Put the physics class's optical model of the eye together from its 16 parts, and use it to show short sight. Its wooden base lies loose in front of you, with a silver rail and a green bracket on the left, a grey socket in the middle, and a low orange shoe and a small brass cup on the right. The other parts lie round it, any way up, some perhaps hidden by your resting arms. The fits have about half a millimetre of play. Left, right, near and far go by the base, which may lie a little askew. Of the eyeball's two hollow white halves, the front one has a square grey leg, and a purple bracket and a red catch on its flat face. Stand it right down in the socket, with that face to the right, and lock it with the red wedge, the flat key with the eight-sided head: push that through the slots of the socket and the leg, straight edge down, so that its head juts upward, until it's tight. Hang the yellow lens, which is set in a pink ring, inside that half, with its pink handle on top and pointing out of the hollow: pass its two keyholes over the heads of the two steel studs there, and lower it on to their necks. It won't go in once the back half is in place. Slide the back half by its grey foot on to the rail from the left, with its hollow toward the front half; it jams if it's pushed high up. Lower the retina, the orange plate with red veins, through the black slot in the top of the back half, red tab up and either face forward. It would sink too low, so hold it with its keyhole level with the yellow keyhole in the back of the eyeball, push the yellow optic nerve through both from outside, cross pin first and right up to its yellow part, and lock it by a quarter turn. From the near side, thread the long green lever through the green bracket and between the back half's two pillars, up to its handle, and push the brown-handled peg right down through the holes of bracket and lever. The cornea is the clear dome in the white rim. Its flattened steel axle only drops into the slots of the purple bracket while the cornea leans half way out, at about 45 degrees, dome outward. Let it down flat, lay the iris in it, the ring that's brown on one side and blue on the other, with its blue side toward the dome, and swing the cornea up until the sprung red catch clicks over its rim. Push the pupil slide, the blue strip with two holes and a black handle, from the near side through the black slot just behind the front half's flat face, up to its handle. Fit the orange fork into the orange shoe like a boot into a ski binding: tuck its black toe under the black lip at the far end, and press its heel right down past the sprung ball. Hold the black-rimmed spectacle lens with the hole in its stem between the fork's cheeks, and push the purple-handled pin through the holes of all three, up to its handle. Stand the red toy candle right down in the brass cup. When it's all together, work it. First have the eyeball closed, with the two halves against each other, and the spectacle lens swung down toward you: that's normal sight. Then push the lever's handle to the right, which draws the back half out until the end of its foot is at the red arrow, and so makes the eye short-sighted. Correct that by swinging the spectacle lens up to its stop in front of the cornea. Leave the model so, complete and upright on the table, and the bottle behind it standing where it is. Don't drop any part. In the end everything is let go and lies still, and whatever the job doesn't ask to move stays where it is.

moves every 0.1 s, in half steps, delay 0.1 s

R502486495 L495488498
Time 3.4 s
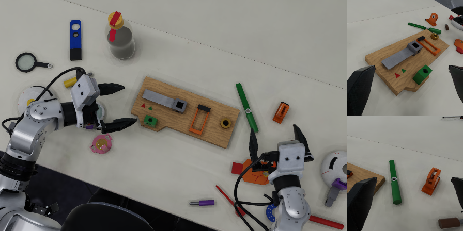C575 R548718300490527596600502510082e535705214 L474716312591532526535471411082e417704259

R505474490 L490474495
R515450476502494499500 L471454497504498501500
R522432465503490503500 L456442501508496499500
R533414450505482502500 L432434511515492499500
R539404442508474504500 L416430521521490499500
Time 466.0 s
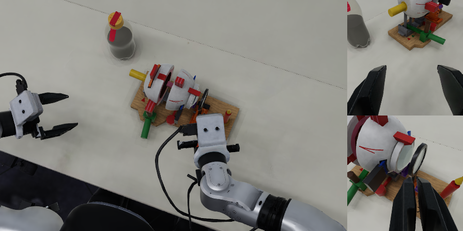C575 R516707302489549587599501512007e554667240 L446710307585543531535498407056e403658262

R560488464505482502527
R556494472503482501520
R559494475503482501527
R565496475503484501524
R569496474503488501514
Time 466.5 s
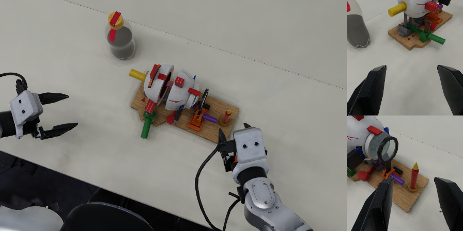C575 R531704296478546586597501524056e557658223 L446710307585543531535498407056e403658262

R565496475503488501500
R560498477503488501500
R558498479502490499500
R551500482502492499500
R537502485
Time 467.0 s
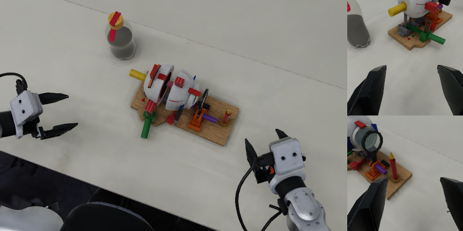C575 R541702292470543585595501533056e555654217 L446710307585543531535498407056e403658262

R531504487
R530504488499498498500
R530506488
R530506488
R528506488498500501500
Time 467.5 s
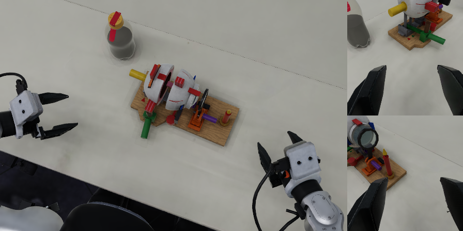C575 R545701291468542585593501536056e555653215 L446710307585543531535498407056e403658262

R528504488
R528504488
R522504490498502501500
R518506491
R515506495
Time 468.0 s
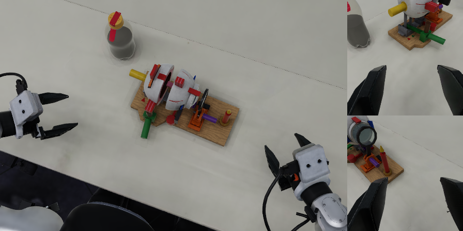C575 R548701290466542584593500538056e555653215 L446710307585543531535498407056e403658262

R511508494
R511508494
R509508495
R509508495
R509506497
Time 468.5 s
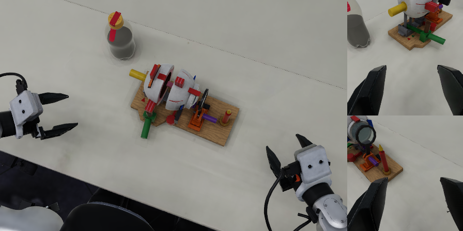C575 R549701289466543584593501537056e555653215 L446710307585543531535498407056e403658262

R506502498
hold
hold
hold
hold
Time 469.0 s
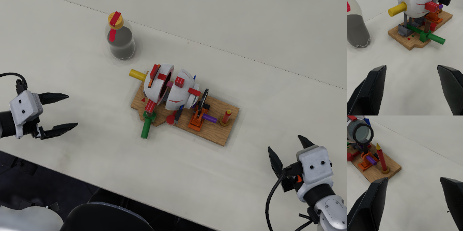C575 R549702289467543584593501536056e555653215 L446710307585543531535498407056e403658262

hold
hold
hold
hold
hold
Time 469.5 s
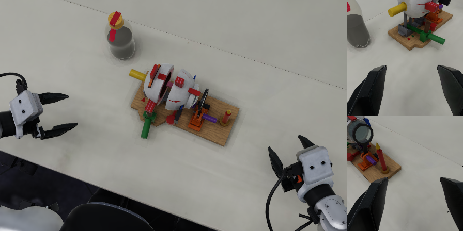C575 R550702289467543584593501536056e555653215 L446710307585543531535498407056e403658262

hold
hold
hold
hold
hold
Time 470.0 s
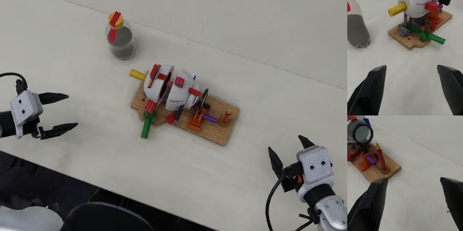C575 R550702289467543584593501536056e555653215 L446710307585543531535498407056e403658262

done
